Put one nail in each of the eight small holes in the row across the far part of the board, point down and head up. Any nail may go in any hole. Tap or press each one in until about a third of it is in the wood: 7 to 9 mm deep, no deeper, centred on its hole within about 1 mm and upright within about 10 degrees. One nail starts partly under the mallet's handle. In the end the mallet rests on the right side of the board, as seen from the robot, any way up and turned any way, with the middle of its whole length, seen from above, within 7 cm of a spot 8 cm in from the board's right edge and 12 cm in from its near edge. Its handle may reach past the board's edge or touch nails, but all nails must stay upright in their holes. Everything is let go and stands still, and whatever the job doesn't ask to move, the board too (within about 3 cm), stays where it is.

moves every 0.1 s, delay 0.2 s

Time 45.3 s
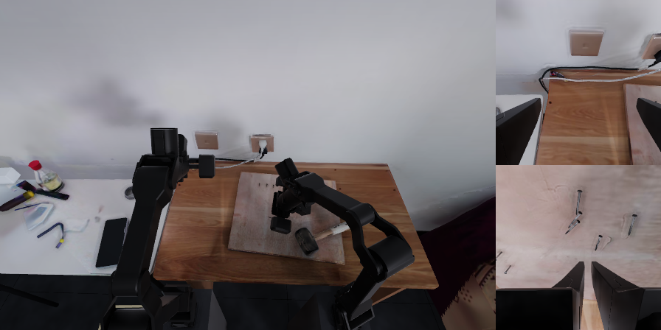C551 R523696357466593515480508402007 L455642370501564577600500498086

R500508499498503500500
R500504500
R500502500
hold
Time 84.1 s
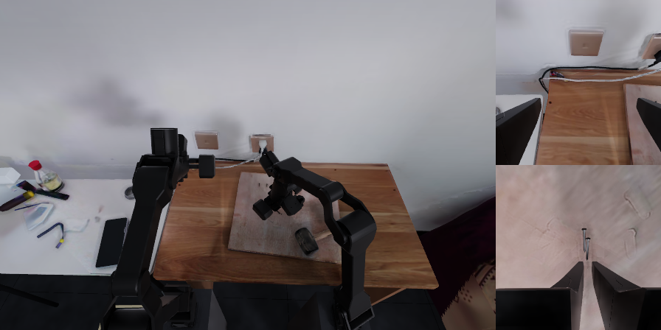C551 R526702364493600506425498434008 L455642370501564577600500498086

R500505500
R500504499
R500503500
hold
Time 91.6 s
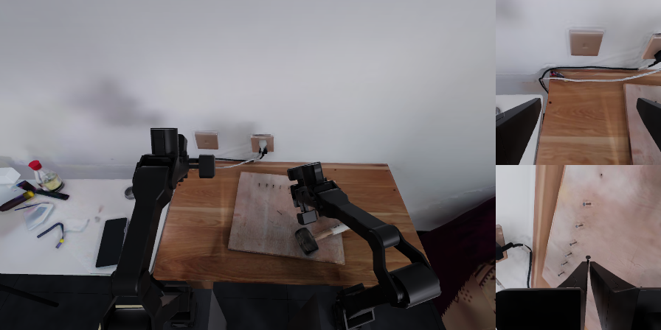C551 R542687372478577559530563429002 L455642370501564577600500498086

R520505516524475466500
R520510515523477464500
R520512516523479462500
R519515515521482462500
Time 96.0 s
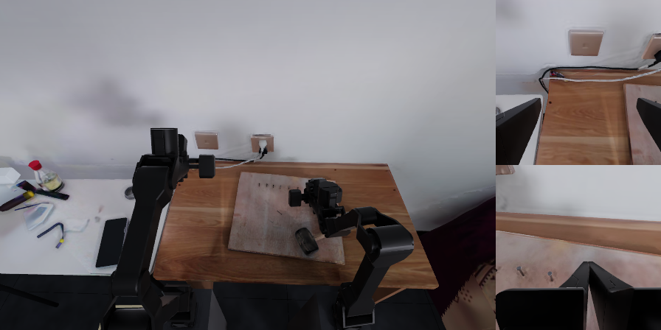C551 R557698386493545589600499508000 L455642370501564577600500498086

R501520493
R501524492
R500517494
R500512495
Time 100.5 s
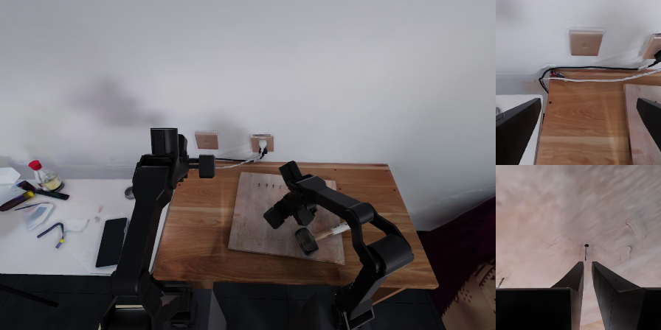C551 R530700360475594524429499430008 L455642370501564577600500498086

R499501501
R499503500
R500504501
R500505500
R500505500
R500503500
R500504500
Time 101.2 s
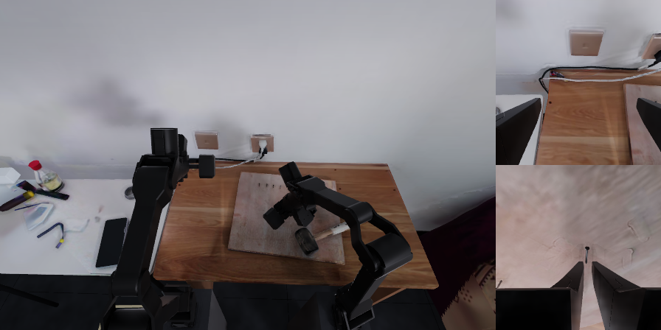C551 R530701360474594524429499430008 L455642370501564577600500498086

R499504501
R499505501
R500505500
R500505500
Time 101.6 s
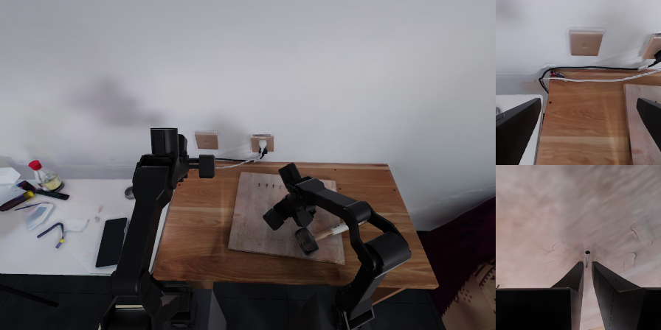C551 R530703360474594524429499430008 L455642370501564577600500498086

R500503500
hold
hold
R500501500501500500495
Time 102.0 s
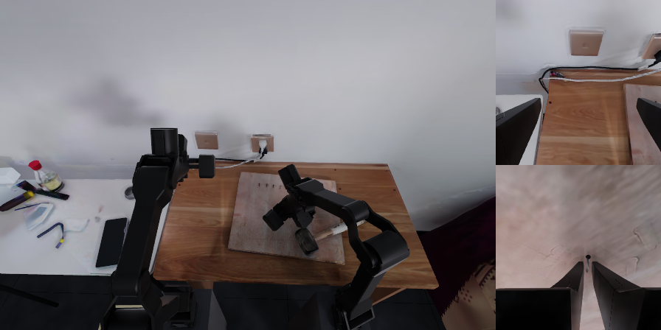C551 R530704360474594524429499430008 L455642370501564577600500498086

R500501500501500500495
hold
hold
hold
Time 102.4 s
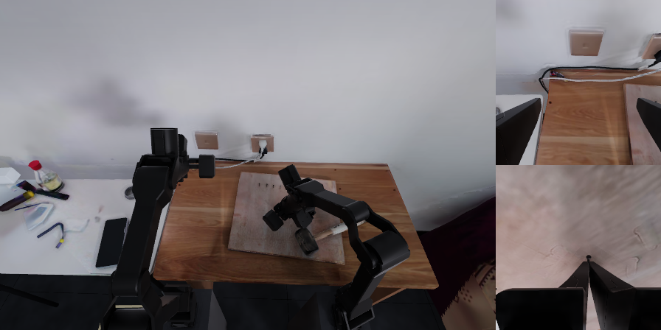C551 R530704361474593525429499430000 L455642370501564577600500498086

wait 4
R502492501501497499500
R504483502504494499500
R511476508513483495500
R517473512520473491500
R521475514523467486500
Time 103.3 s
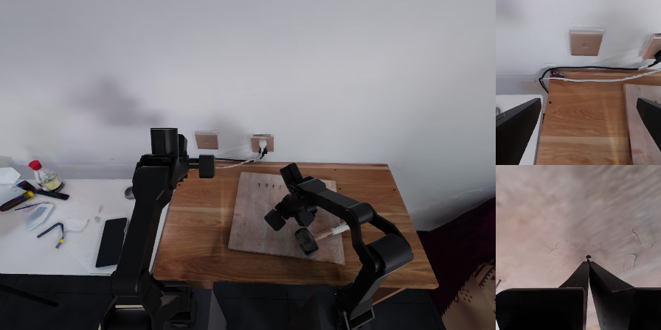C551 R531700361474593526434503425000 L455642370501564577600500498086

R522477515525467483500
R523480515526468480500
R523482515526468478500
R524487514525470475500
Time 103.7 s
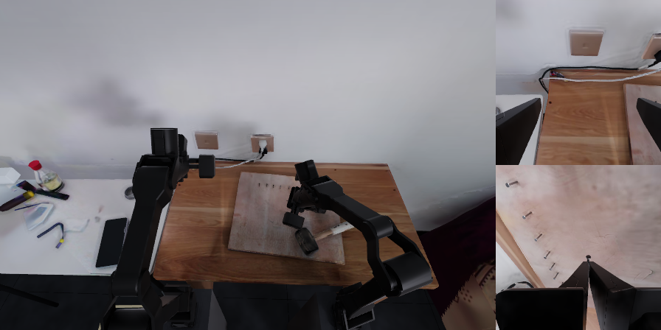C551 R539691366475587543476537410000 L455642370501564577600500498086

R524489514525471473500
R524495515524473470500
R523498515523474468500
R523503514522476466500
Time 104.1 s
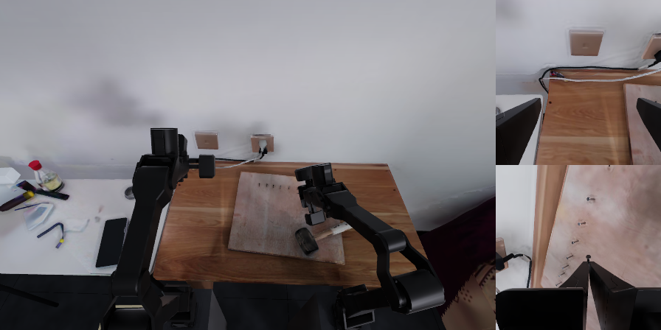C551 R548687372480577561531564429000 L455642370501564577600500498086

R524506514522478465500
R524510514521480463500
R524513514520481461500
R522516513517484461500
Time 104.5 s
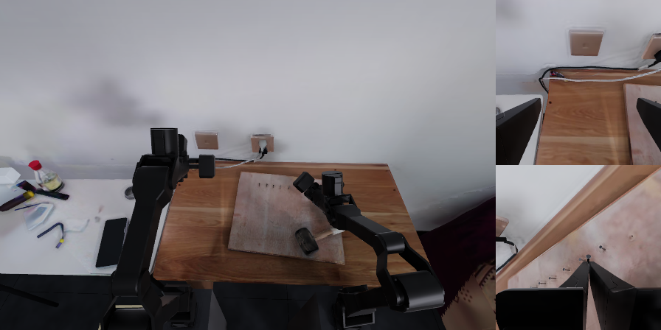C551 R557689377489564576578553467000 L455642370501564577600500498086

R522518512516487462500
R515516509511491473500
R511514507507495482500
R505511504503498492500
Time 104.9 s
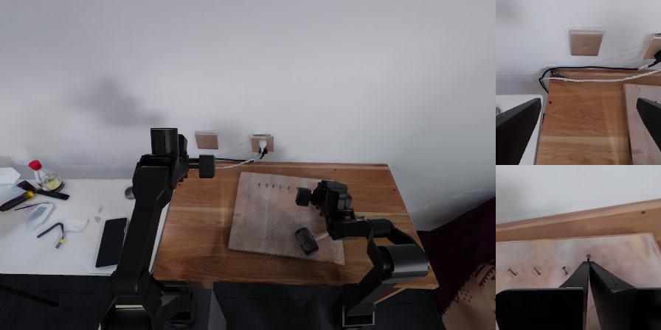C551 R565696381499549587599510496000 L455642370501564577600500498086

R502507501
R501503500
hold
hold
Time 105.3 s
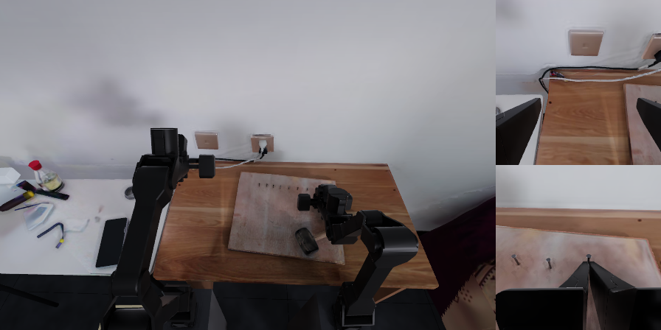C551 R566700381501545589600498500000 L455642370501564577600500498086

hold
R500501501
R500502501
R501503501
R501504501
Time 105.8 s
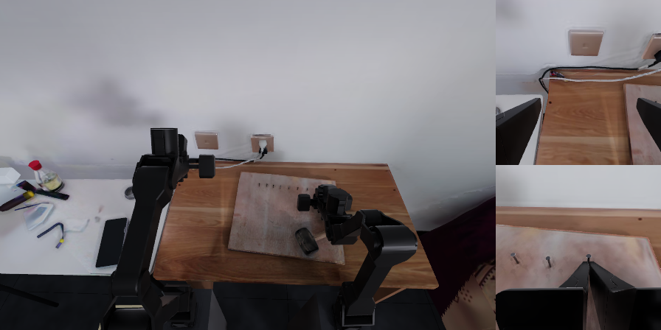C551 R566701381501545589600499500000 L455642370501564577600500498086

R500505500
R500504500
R501503500
hold
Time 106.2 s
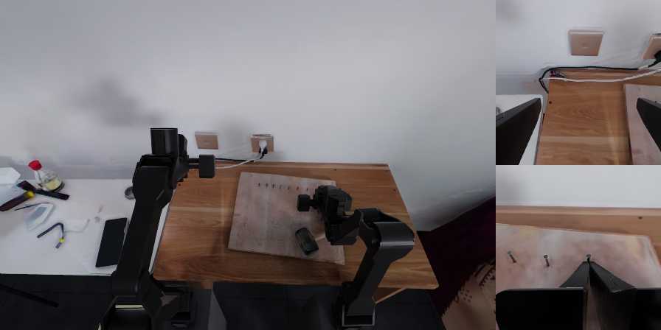C551 R566702382501545589600499500000 L455642370501564577600500498086

hold
hold
R500501500500500500509
R500502500500500501509
R500490502500500500507
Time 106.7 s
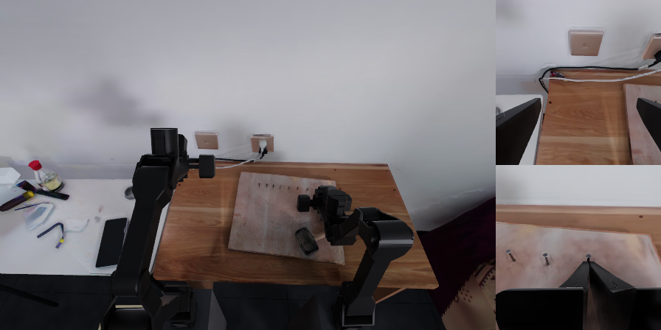C551 R566702382501545589600499500001 L455642370501564577600500498086

R499477505
R500479507
R500487507
R501494505501500500493
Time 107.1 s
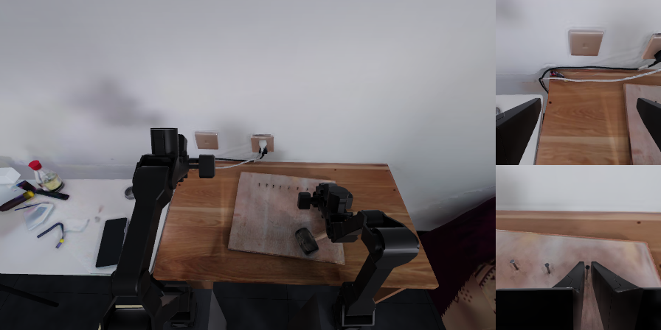C551 R566698383501545589600499500006 L455642370501564577600500498086

R500499502501500500493
R500501501
R500504500
R500505499
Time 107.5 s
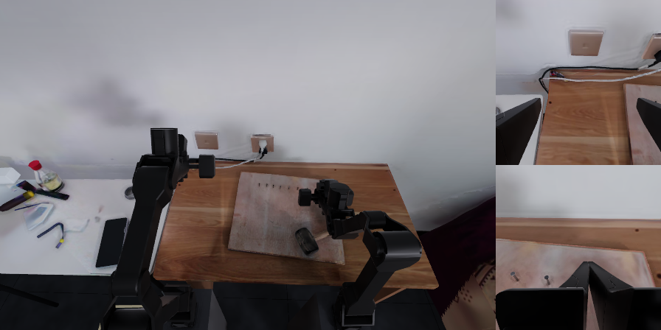C551 R567696384501545589600499499000 L455642370501564577600500498086

R499506498
R499511497
R500517494
R500520493
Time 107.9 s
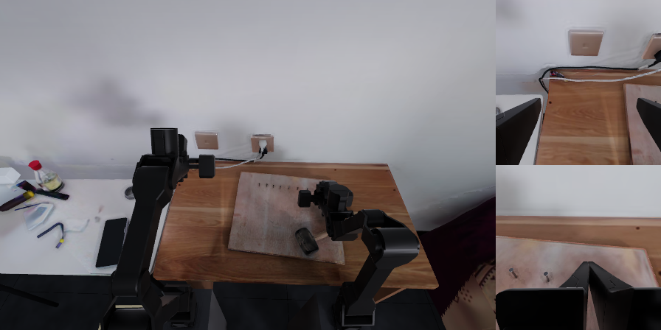C551 R567698384501544590600499499000 L455642370501564577600500498086

R500523492
R500516495
R500512495497500500500
R500509495496500500500
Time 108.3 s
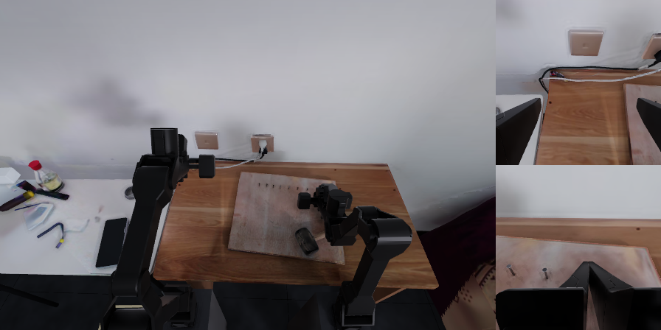C551 R567699384501538592600499499000 L455642370501564577600500498086

R500509496497500500500
R499500500497500500500
R500489505497500500500
R500484505496500500500
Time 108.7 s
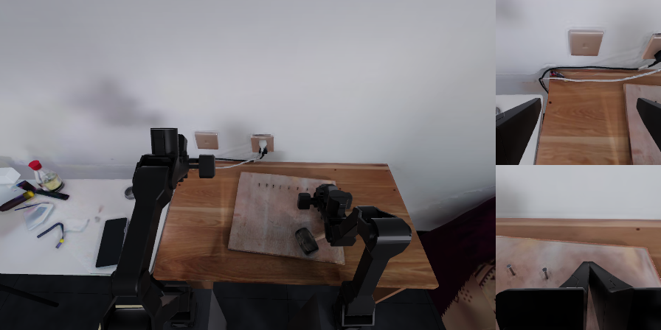C551 R567699384501538592600499499000 L455642370501564577600500498086

R499479504
R500482487500500500514
R501487471501500500509
R501496469500500500508
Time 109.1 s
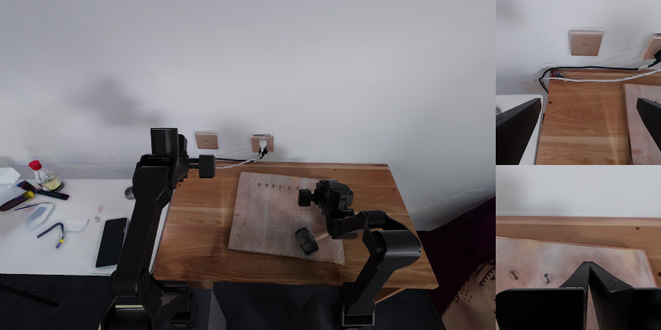C551 R567696383501545589600499499000 L455642370501564577600500498086

R500498477500500500495
R500498490501500500507
R500499497
R500498501
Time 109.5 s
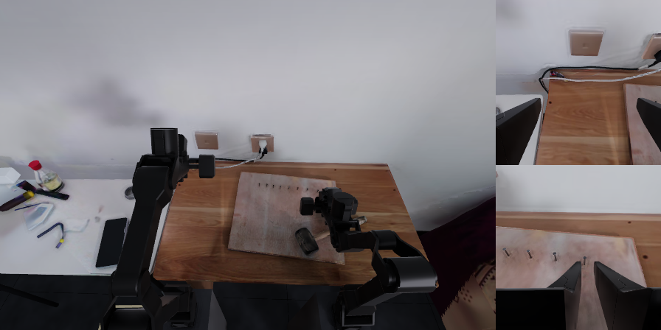C551 R567694373501545589600499500009 L455642370501564577600500498086

hold
R500498501
R500498501
hold
R500493496498500500511
R500486492496500500511
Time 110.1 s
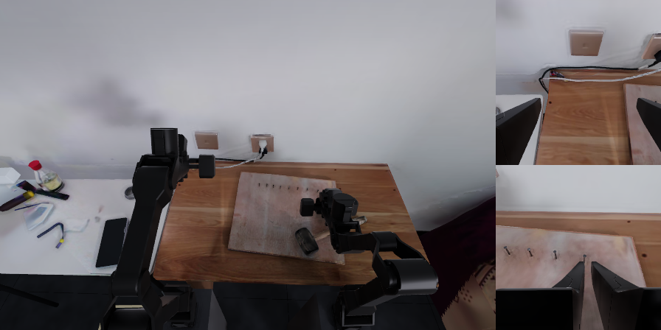C551 R567694373501545589600499499007 L455642370501564577600500498086

R501479482492500500530
R501474475489500500524
R501473471488499500537
R501474472489500500520
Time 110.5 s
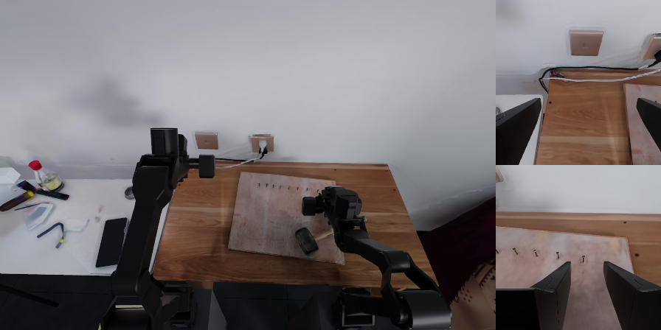C551 R567687368501551586600499499039 L455642370501564577600500498086

R501479477491500500526
R500483481492500500511
R501488488495500500512
R501492493
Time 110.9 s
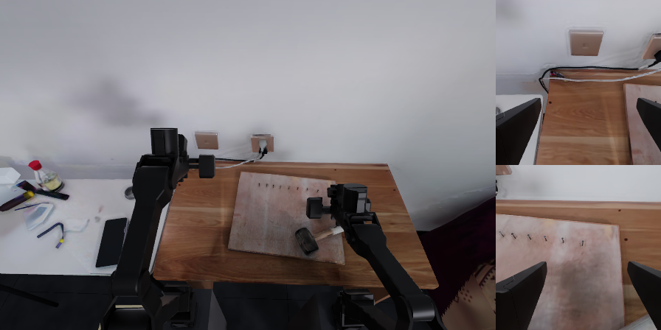C551 R567677359501563577600499500079 L455642370501564577600500498086

R500497497
hold
hold
hold
